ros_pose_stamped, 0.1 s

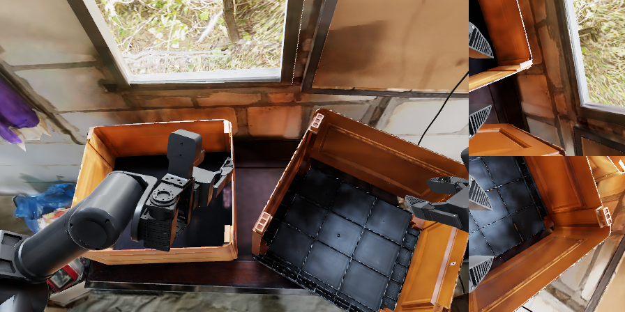R 395 -326 346, 49 31 -82, 57 -82 2, 53. L 466 99 349, 75 -24 -62, -30 -95 0, 55. Camera 152 1 988, 45 8 -89, 4 -100 -6
right_pose: {position: {x: 0.3945, y: -0.3257, z: 0.3465}, orientation: {x: -0.908, y: -0.289, z: -0.293, w: 0.080}}
right_gripper: {position: 0.0534}
left_pose: {position: {x: 0.4661, y: 0.0987, z: 0.3487}, orientation: {x: 0.889, y: -0.138, z: 0.431, w: 0.069}}
left_gripper: {position: 0.0554}

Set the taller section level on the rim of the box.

right_pose: {position: {x: 0.3943, y: -0.3333, z: 0.3491}, orientation: {x: -0.912, y: -0.265, z: -0.304, w: 0.073}}
right_gripper: {position: 0.0545}
left_pose: {position: {x: 0.4699, y: 0.0857, z: 0.3488}, orientation: {x: 0.888, y: -0.143, z: 0.432, w: 0.069}}
left_gripper: {position: 0.0555}
